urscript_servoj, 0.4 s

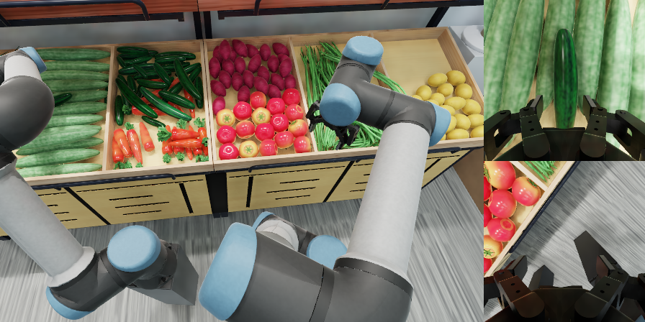R joints -204 -116 117 -89 -91 17, 323 -251 894, -4 0 -100, -66 -75 2, 85. L joints -139 -53 74 -119 -112 114, 546 772 763, 35 -18 -92, -91 -28 -29, 50. Camera -171 -18 1539, 53 1 -85, 5 -100 2
servoj([-3.5673, -2.0268, 2.0427, -1.5531, -1.5857, 0.2964]) # right
rq_move(0) # right
servoj([-2.4339, -0.9334, 1.2883, -2.0789, -1.9464, 1.9889]) # left
rq_move(105) # left

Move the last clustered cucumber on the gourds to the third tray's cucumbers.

servoj([-2.4523, -0.8905, 1.2482, -2.0195, -1.9155, 1.9902]) # left
